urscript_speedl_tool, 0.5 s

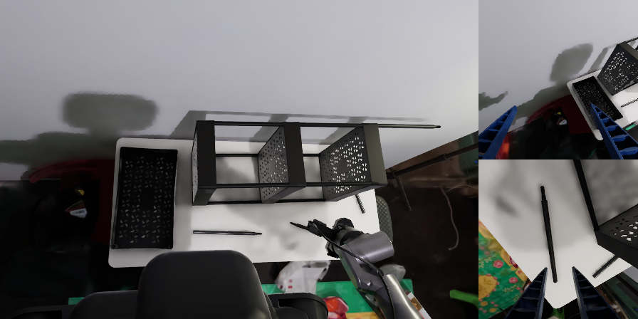R 507 1074 63, 15 96 22, 34 -26 90, 34. L -422 651 84, 28 56 78, 94 2 -35, 101. Camera 1196, 17 95 27, 98 -18 0

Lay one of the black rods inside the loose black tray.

speedl(in_tool([-0.001, -0.027, 0.128, 0.27, -0.38, -0.11]), a=5) # right
rq_move(174) # right
speedl(in_tool([0.000, 0.000, 0.000, 0.00, 0.00, 0.00]), a=5) # left
rq_move(0) # left
